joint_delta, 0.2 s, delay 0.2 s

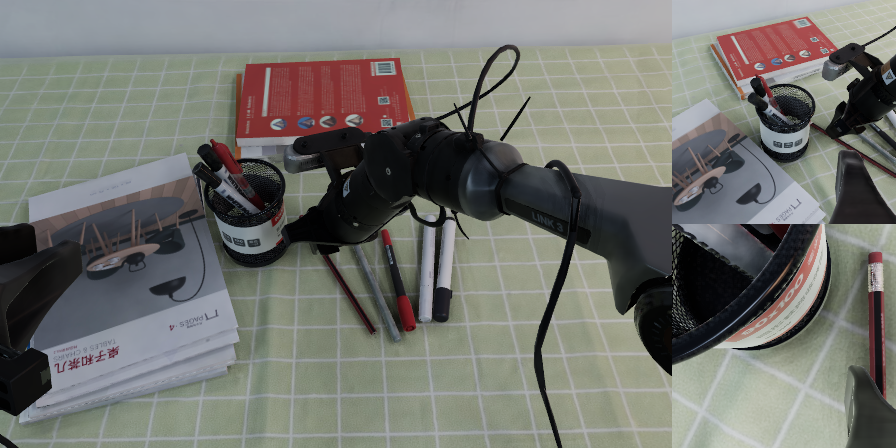R joints 39 128 -102 12 38 2, 415 67 31, 27 36 -89, 47 -86 -20, 21. L joints -24 34 -46 -1 43 -2, 200 209 306, 83 -35 -42, -39 -92 0, 26. Camera 21 32 558, 62 3 -78, 2 -100 -3

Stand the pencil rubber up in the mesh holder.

R503508515502477502499 L500500500500500500501
